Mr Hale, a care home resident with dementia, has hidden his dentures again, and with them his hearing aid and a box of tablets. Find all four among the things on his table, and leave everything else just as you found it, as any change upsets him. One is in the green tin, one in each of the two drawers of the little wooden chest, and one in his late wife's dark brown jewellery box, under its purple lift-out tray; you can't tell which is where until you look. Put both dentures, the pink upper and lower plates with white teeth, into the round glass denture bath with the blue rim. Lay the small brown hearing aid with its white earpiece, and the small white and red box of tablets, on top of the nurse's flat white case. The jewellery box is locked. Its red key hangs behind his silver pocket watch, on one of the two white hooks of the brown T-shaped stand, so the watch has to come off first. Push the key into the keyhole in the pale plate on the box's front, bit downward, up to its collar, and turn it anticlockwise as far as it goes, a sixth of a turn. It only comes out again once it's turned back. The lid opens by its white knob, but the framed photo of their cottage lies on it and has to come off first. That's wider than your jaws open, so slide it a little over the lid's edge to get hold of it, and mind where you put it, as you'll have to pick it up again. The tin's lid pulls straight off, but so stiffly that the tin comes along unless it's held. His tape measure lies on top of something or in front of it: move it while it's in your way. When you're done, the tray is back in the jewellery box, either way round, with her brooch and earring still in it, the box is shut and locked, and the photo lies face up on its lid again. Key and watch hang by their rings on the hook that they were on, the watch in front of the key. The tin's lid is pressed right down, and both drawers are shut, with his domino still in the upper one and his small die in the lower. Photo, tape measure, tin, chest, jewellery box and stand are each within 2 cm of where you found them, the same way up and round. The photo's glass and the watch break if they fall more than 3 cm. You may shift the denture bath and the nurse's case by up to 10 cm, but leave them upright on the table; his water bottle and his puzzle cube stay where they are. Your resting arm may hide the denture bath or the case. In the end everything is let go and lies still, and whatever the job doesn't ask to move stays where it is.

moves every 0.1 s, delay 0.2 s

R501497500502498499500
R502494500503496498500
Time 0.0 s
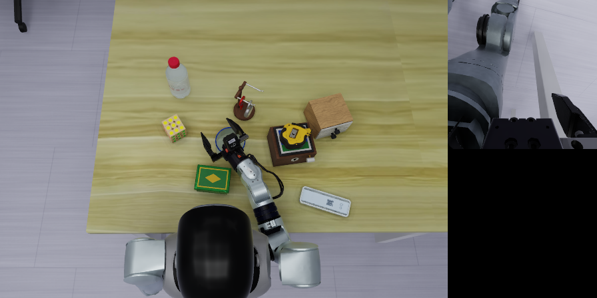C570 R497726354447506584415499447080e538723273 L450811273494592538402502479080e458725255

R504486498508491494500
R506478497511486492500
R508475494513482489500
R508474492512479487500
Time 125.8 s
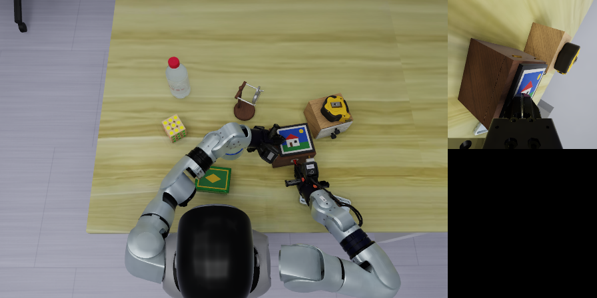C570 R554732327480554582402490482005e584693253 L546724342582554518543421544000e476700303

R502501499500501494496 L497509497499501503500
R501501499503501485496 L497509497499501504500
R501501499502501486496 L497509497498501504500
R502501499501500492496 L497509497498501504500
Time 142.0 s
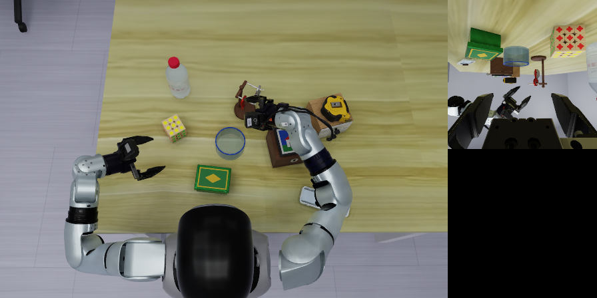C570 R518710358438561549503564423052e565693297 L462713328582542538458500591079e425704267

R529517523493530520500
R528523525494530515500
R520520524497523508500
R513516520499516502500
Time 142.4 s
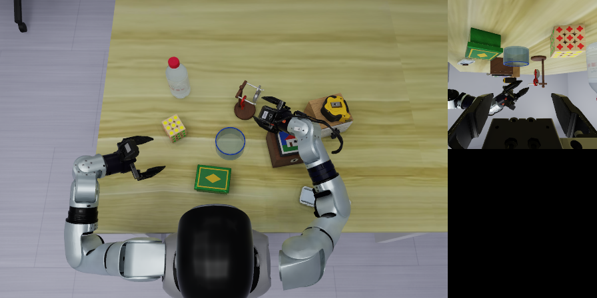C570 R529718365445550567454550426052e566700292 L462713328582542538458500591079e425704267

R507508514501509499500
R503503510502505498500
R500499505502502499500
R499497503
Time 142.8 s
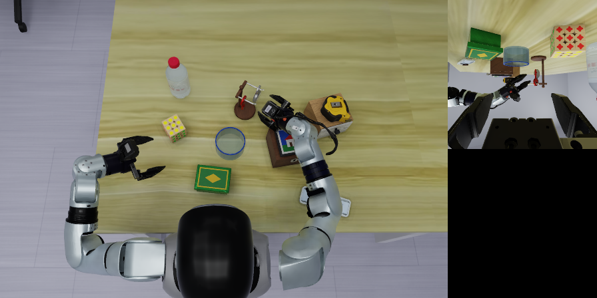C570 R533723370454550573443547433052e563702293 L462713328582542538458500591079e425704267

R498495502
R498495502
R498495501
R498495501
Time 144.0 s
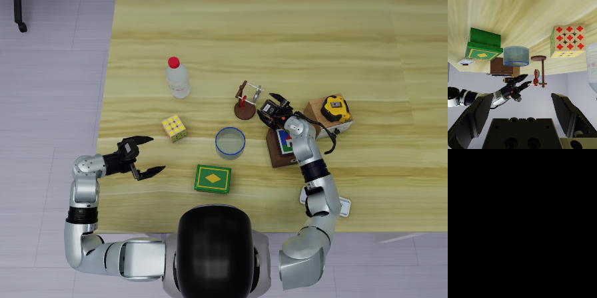C570 R532723371455549575443549434052e562702294 L462713328582542538458500591079e425704267

R499504504
R496507509
R494509512
R494510511
R494511511
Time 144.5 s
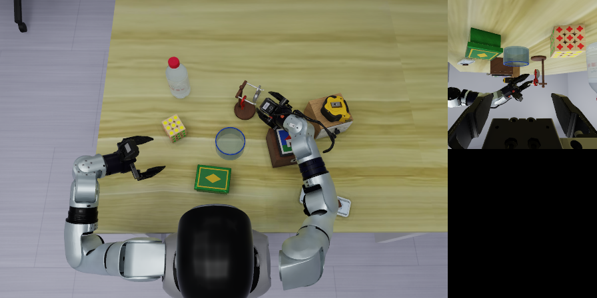C570 R531724374455549575442548434052e560701296 L462713328582542538458500591079e425704267

R494511511
R494511511
R495511510
R497508506
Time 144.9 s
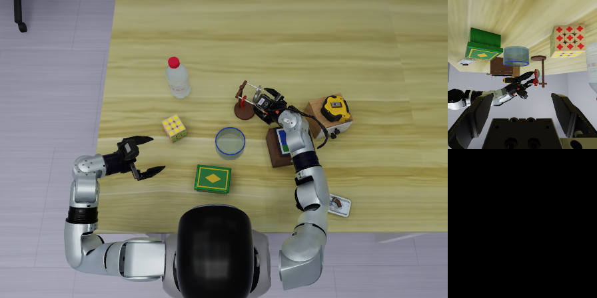C570 R528727378455549575442548434052e555699299 L462713328582542538458500591079e425704267

R500506502
R500503500
R498501500
R497500500
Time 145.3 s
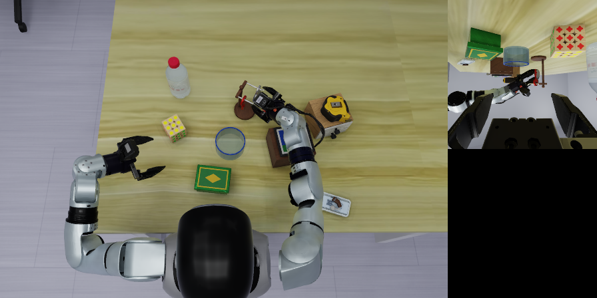C570 R528729380456549575441548435052e552698301 L462713328582542538458500591079e425704267

R498500500
hold
hold
R499500499500500500478
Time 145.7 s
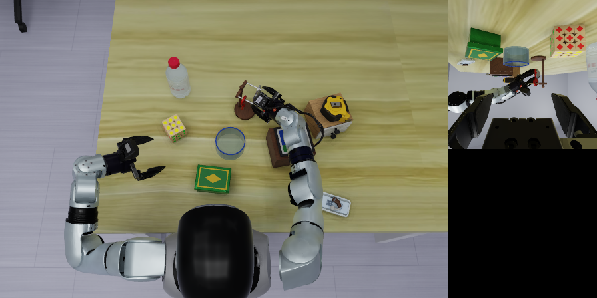C570 R528729380456549575442548434052e551698301 L462713328582542538458500591079e425704267

R499500500500500500478
R499500500500500500487
R502502500500500500490
R500500500500500500490
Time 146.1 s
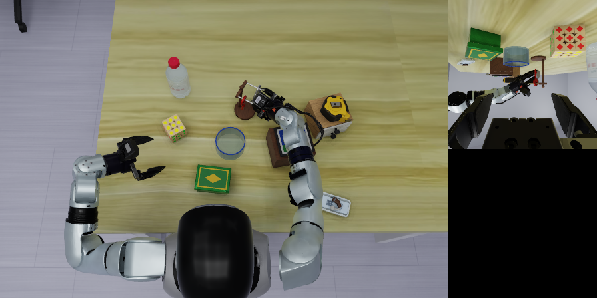C570 R528729380456549575442548434040e551698301 L462713328582542538458500591079e425704267

R500500500500500500490
hold
hold
hold
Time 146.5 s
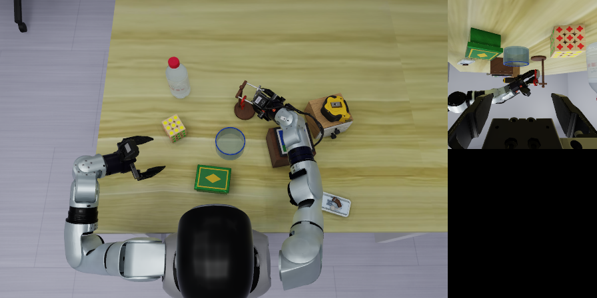C570 R528729380456549575443549434040e552698301 L462713328582542538458500591079e425704267

hold
R501497500
R501494499
R502493498
R504495497
R506497496
R506498496
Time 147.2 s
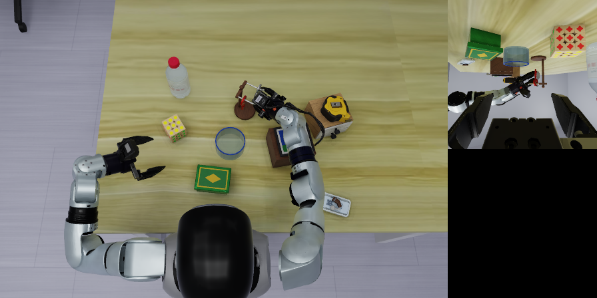C570 R528727379456550575443549434040e553698301 L462713328582542538458500591079e425704267

R506497496
R506496497
R508497496
R509498496
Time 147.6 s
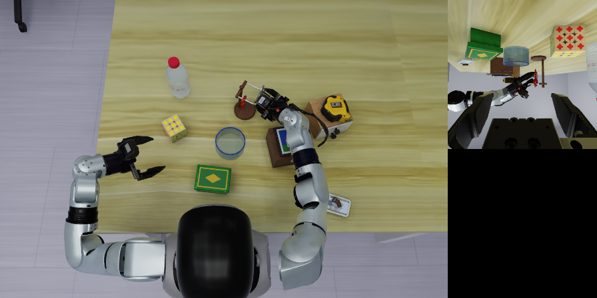C570 R530726378456550575443549434040e555698299 L462713328582542538458500591079e425704267

R510498494
R511497492
R506497488
R501496486
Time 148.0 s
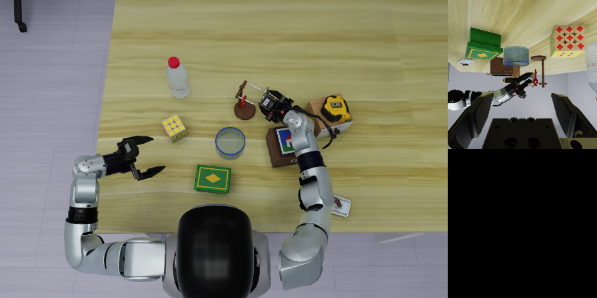C570 R533726376456550575444549434040e558699298 L462713328582542538458500591079e425704267

R492496484
R488496483
R485496482
R485497481
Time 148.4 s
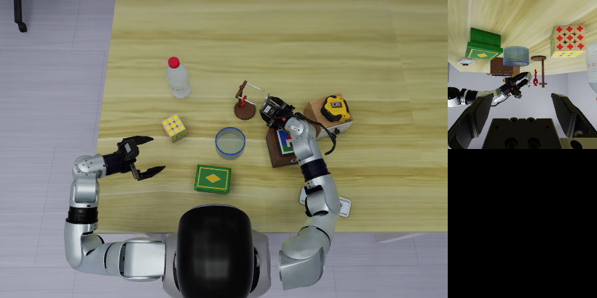C570 R531726370456550574444549433040e562703293 L462713328582542538458500591079e425704267

R491498488
R497498495
R502499500
R503500500
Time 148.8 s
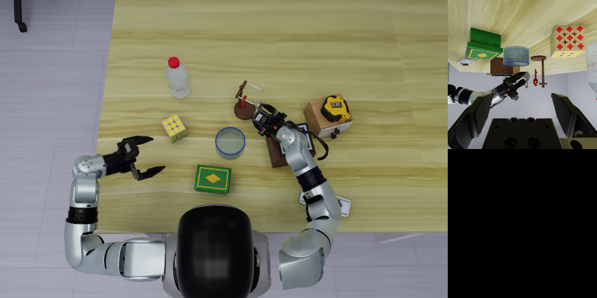C570 R527725365455550574444549433040e563705291 L462713328582542538458500591079e425704267

R502499500
R503500500
R503500501
R502499501
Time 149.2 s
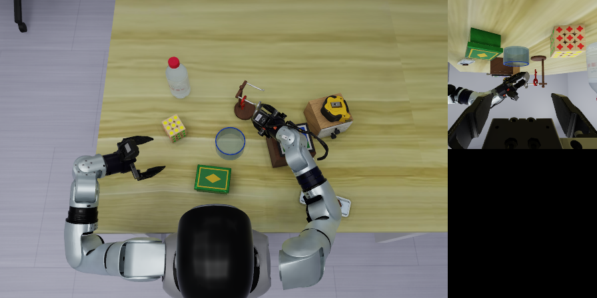C570 R527725365455550574444549434040e563705290 L462713328582542538458500591079e425704267

R502499501
hold
hold
hold
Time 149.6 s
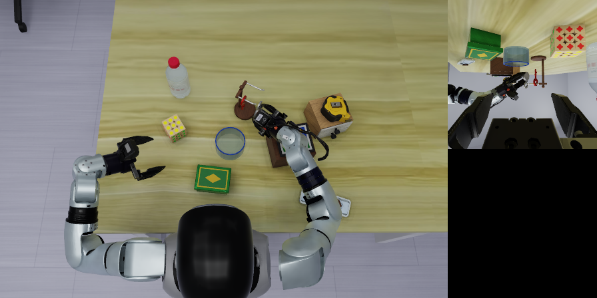C570 R528725365456549575443549434040e563705290 L462713328582542538458500591079e425704267

hold
R499500501500498500490
R498500503500497500490
R495500504
R492500503
R489502502
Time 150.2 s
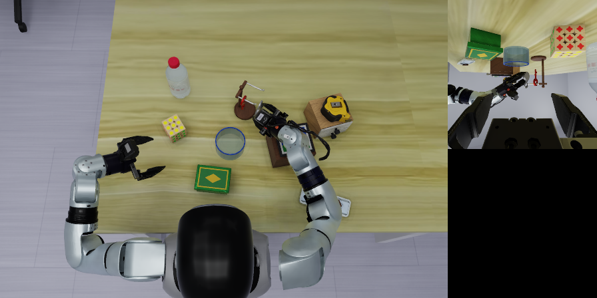C570 R528725366455549575443549434040e563705291 L462713328582542538458500591079e425704267

R489502503
R490501504
R490502504
R490502503
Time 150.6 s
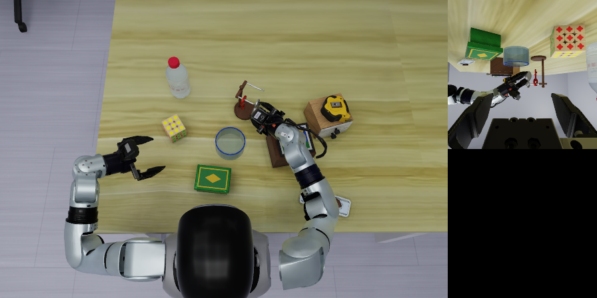C570 R525726367454549574443548433040e561705292 L462713328582542538458500591079e425704267

R490502503
R493502502
R494502502
R495503501
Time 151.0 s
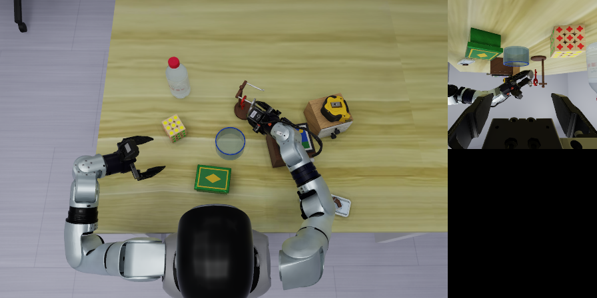C570 R523727368454549574443547433040e559705293 L462713328582542538458500591079e425704267

R495503501
R496502501
R497502500
R498501500
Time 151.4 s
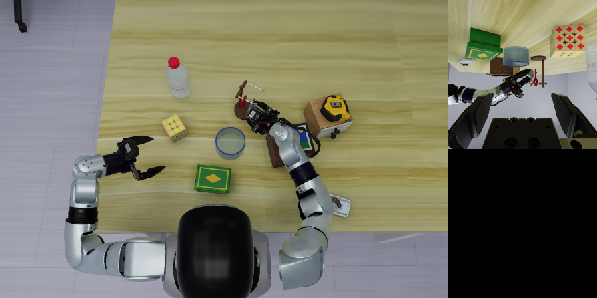C570 R522728369454549574443548433040e559705293 L462713328582542538458500591079e425704267

R498501499
R498501499
R498501499
hold
hold
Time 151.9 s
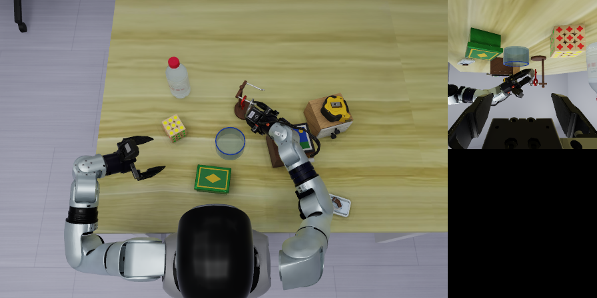C570 R522728369454549574444548433040e559705294 L462713328582542538458500591079e425704267

hold
hold
R499500500500500500514 L503500501500502501500
R499500500500500500514 L506500501500503501500
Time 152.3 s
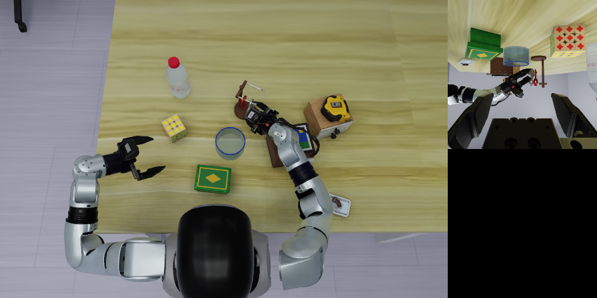C570 R522729369454549574444549433040e559705294 L462713328582542538458500591079e425704267

R504494493500500500510 L514501501501507503500
R510489486 L519501500501510503500
R512486480 L525501497501515505500
R513486479 L528503494500517505500
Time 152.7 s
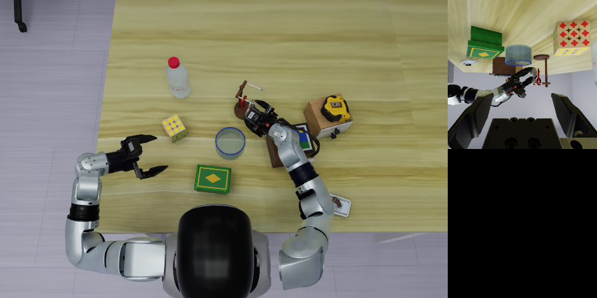C570 R524727367455550574445550433052e560705292 L466712329584543533464498593079e426703270

R510486485499500502528 L528505491499518506500
R509486491499500503528 L527506488498518506500
R503484483497494505516 L524507486498517505500e500492514
R498481472495487506500 L523508485497516505500e500491512
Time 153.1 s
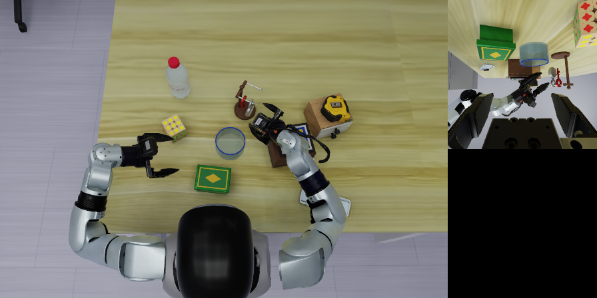C570 R527723362454549574445550433070e566704288 L474713326586548518481496598079e426702275

R484486454493476508500 L521510485497515504500
R472493443491467509500 L521510485497514504500
R469501438490465511500 L520513487497512504500
R473504439490467511500 L519515490497510504500
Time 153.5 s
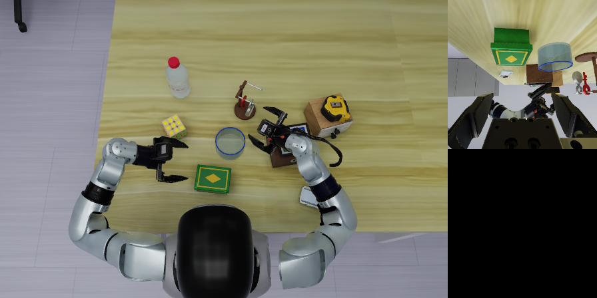C570 R524718351439550561456542421079e571703285 L481716321585553501500498600079e427701280

R480510443489472512500 L520518493498507503500
R485513446488476512500e500514482 L520520496499505503500e506502509
R491521453486483512500e497517480 L521520500500503502500e507503509
R496525461484489512500 L521518502501501501500
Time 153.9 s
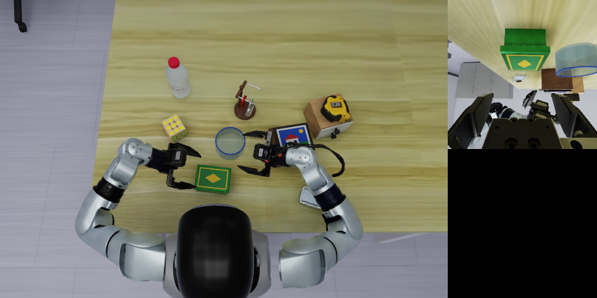C570 R513722328414545523488526404079e573705278 L489722317582557489512502599079e430702283

R501529474484498509500 L517513502
R503533482484504507500 L511509503
R503528489488505503500 L505505503
R503520494491505502500 L503501502
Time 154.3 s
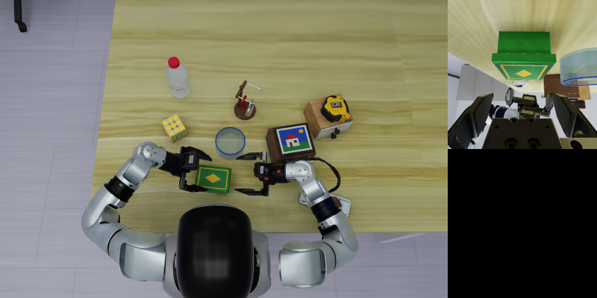C570 R512730319408538510493510401079e572710273 L494726317581557489513502599079e432704285

R502511497495503501500 L502499502
R502506497497502501500 L502498501
R501503497 L502498501
R501503497 L502498501
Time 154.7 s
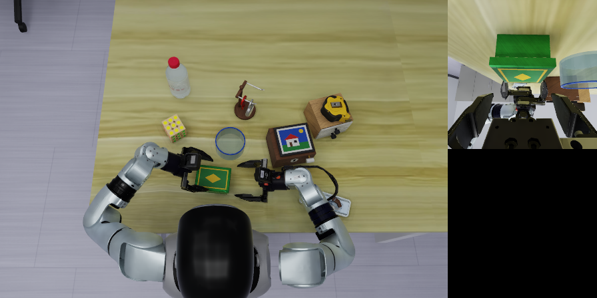C570 R512736317408537511489502401079e570712270 L495728318581557489512502599079e433704285

R501502497 L502499501
R501503497
R501502498
hold
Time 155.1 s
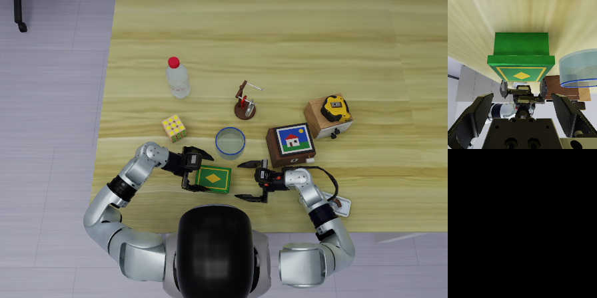C570 R513736317408537511489501401079e570712270 L495727318581557489513501599079e433704286

hold
hold
hold
R494504500 L503507500
R488509501 L507513499
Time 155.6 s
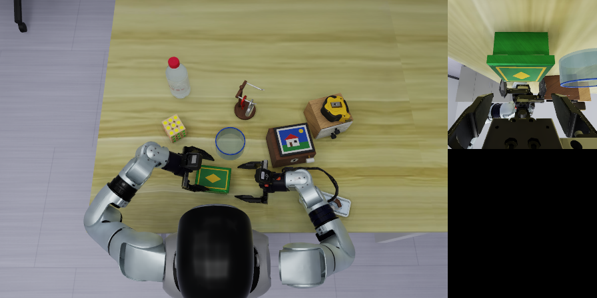C570 R513737316407536511488500401079e570712270 L495727318581557489513501599079e433705286

R484513501 L509518499
R484514502 L508521498
R484514502 L508521498
R484514502 L508521498
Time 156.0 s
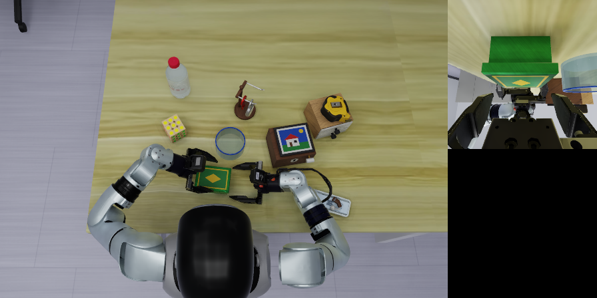C570 R508739316407535511488499401079e568714271 L498731317581557489513501599079e435706286

R490509501 L505514499
R496505500 L502508499
L500503499
L500502499
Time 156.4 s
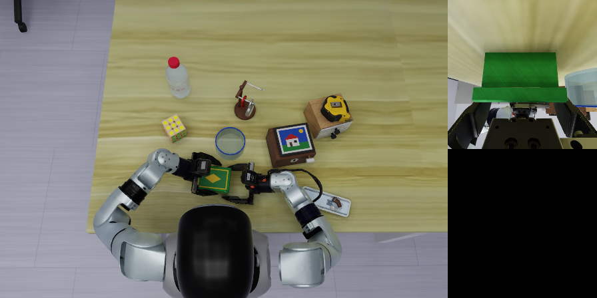C570 R504743317407535511488499401079e564716272 L501737317581557489513501599079e437709285

hold
hold
hold
hold
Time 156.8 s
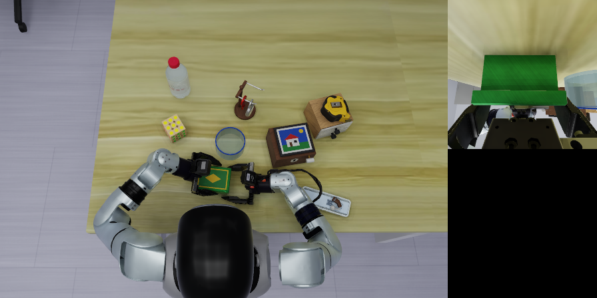C570 R504743317407536511488499401079e564716272 L501737317581558489512501599079e437709285

R499500501500500500466 L500500499500500499476
R499500500500500500466 L500500499500500499476
R500500500499500500479 L500500500501500500485
R500500500499500500484 L500500500500500500485
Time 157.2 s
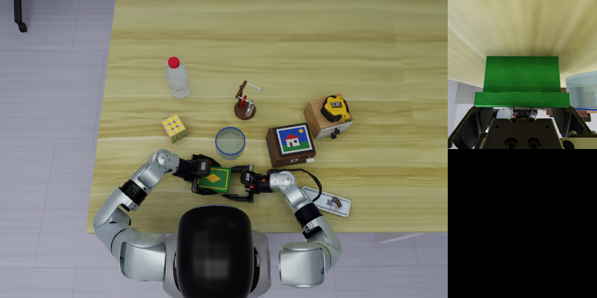C570 R504743317407536511488500401065e564716272 L501737317581557489513501599071e437709285

R500500500499500500484 L500500500500500500485
R500500500500500499484
hold
hold
hold
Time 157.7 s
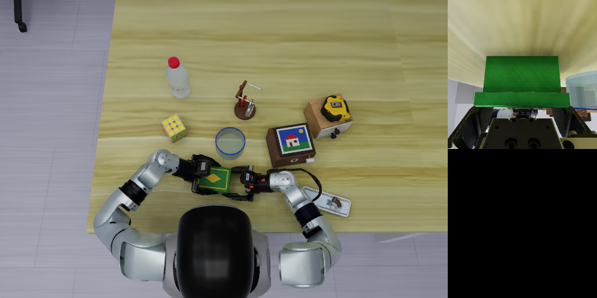C570 R504743317407536511488500401062e564716272 L501737317581557489513501599071e437709285

hold
L500497500
L500493500
L500490500
L500487501
L501480501
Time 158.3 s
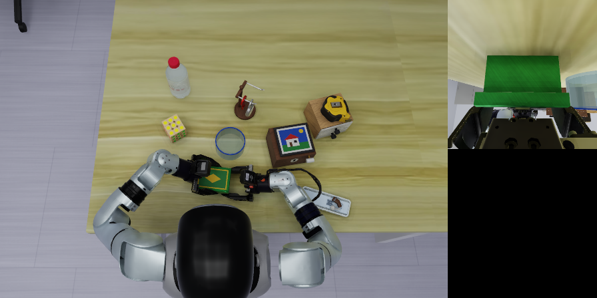C570 R503743317408537511488500401062e564716272 L500737317581558489512501599071e437709285

L501474501
L501482501
L500490501
L500495501
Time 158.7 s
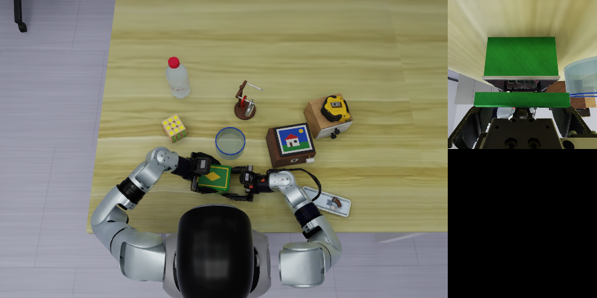C570 R503743317408537510489500401062e564716272 L500731317581558490513500599071e436707286

L501495501
L501496501
L500496501
L500497501
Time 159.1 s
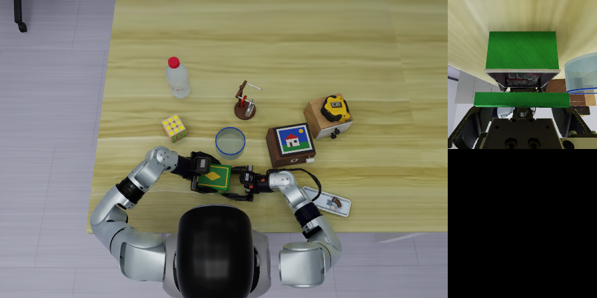C570 R503743317408537511489500401062e564716272 L500731317581558489513501599071e436707286

L500498501
hold
hold
hold
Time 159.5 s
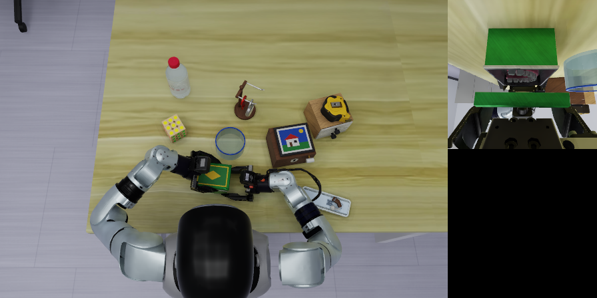C570 R504743317408537511489500401062e564716272 L500730317581557489513500599071e436707286

R500500500500500500519 L496497505500497499490
R500500500500500501519 L491495509500494498490
R504493500500500501514 L479488520499487496490
R508485499 L469483529498481494490
R509479498 L456474536499475491490
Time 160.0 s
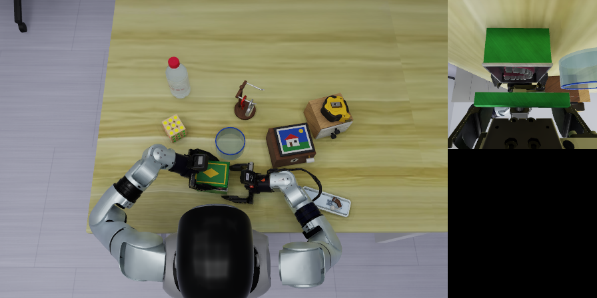C570 R504743317408537511488500401078e565716272 L498729319582556493508500600071e435706286

R508477497 L449468538501473489490
R509477497 L443462536503472487490
R509477497 L441457533505473487490
R509483494498498501460 L442456526506476488490
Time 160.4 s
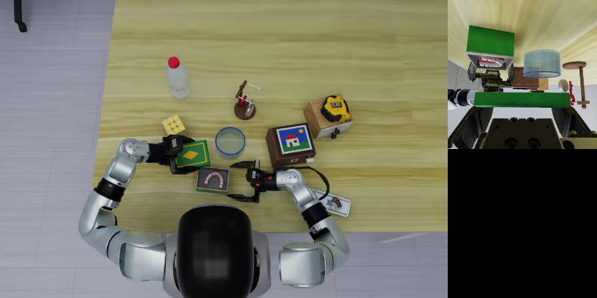C570 R509736317408537512487501401079e569713271 L481719333586547520476502597071e429703281

R509490491496498501460 L445456521507478489490
R512489488493498501465 L454462513507482490490
R515484486492497501483 L462467509506485492490
R510478489491498499493 L474477505505490495490
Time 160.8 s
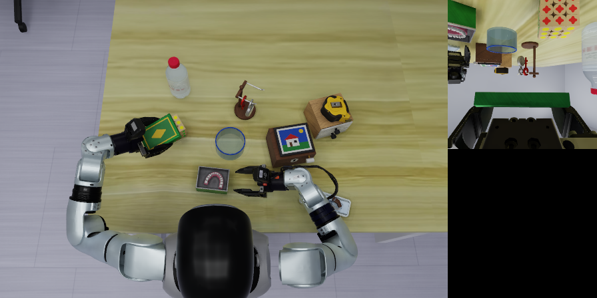C570 R512733315408537510489498401042e572710270 L465706341583534544453501588071e426700278

R503476492490500498500 L482484503503493497490
R496478495490501495500 L490494501501497498490
R494482497491502492500 L494498500
R495490497493503488500 L496501500
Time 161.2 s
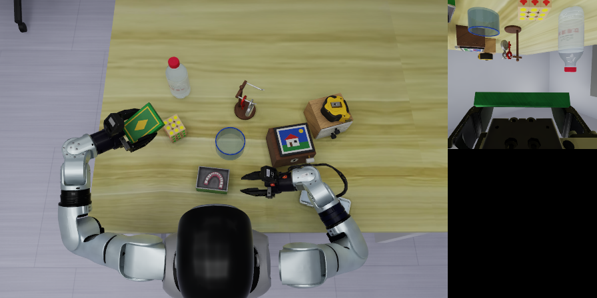C570 R515725311409541504490486402031e576705271 L457698343580526555444500583071e424698276

R497496496494504485500 L498500500
R500503496496504482500 L498500500
R503507496499503479500
R506511498502503479500
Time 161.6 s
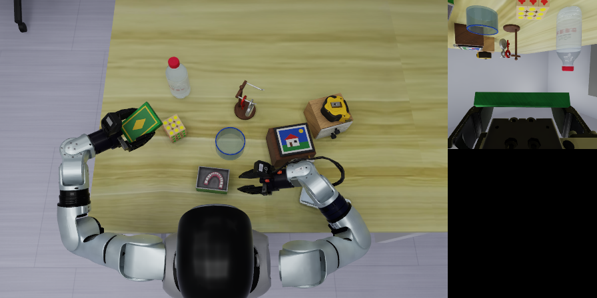C570 R513722311415553504484482403031e576702276 L456698343580526555443500582071e424698276

R508512501505502479500
R505511505507502484500
R502509507508500488500
R499507508507500493500
